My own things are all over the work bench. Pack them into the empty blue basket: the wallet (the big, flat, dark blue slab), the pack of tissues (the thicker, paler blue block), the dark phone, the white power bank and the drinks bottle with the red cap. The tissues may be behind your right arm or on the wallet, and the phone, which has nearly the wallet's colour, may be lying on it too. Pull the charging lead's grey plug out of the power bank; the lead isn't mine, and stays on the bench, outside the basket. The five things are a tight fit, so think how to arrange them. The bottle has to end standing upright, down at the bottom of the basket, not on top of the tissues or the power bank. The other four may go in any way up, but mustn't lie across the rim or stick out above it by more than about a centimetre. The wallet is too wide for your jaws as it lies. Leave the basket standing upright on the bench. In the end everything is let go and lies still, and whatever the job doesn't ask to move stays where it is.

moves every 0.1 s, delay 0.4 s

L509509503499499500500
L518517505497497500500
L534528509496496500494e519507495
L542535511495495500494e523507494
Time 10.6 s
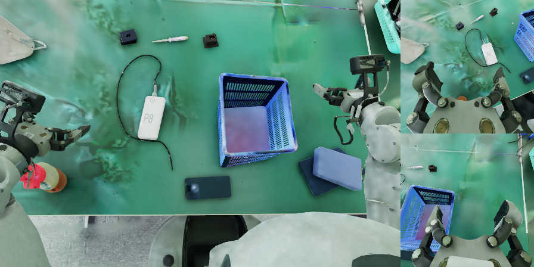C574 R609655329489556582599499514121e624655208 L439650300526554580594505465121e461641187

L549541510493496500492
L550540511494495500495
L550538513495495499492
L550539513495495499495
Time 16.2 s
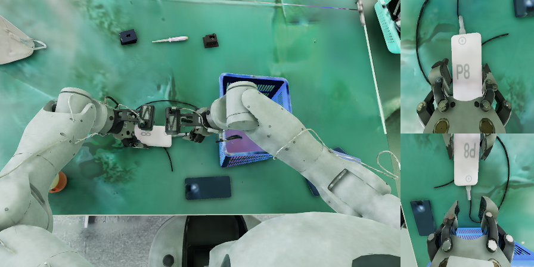C574 R509694302448585502499498600046e603642254 L483707301570571499497502400071e438616240

hold
hold
hold
hold
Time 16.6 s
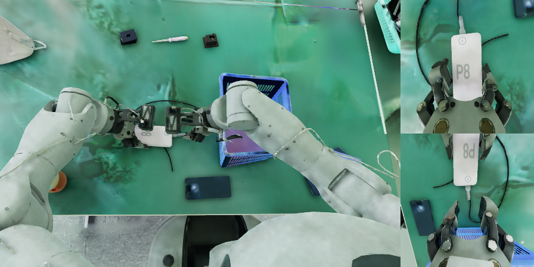C574 R509694302448585502499498600046e603642254 L484707301570571499497502400071e438616240

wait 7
R498512499
R497523498
R496527496499499500495
R494525496499499500495
R494521497500500500495
R494517498
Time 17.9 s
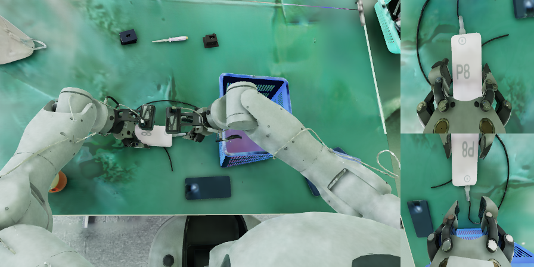C574 R509697302448585502500497600046e602642254 L484707302570571499497502400071e438615241

R496509498500499500460
R498503499500499500461
R497498500500500501475
R497499500500500500492
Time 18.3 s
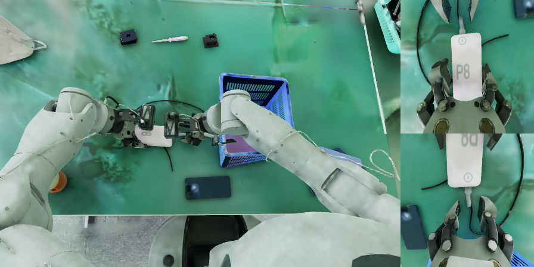C574 R508706302448585502500498600040e600642254 L484707302570571499497502400071e438615241

R497499500500500500492
R498498500500500500492
R498498500
R498499500
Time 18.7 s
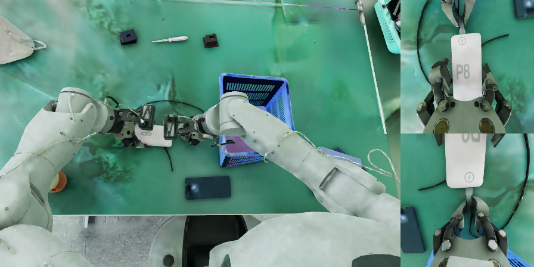C574 R507709301448586501499498600009e599641254 L484707302570571499497502400071e438615241

R498499500
R498499500
hold
hold
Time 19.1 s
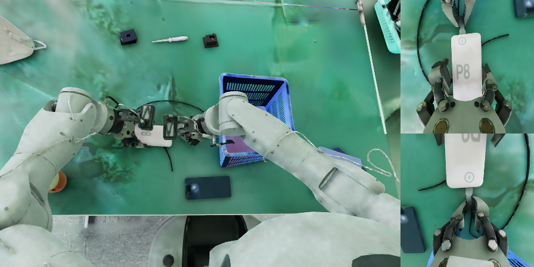C574 R507709301449586501499498600009e599641254 L483707302570571500497502400071e438615241

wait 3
L492500500
L484500500
L479501500
R505502501 L475503500
R507504501 L470504500500500503490e500492508
R509506502 L467505500500499504490e500491508
R511509502 L470506500499499506490
R512509502 L478506499500499505490
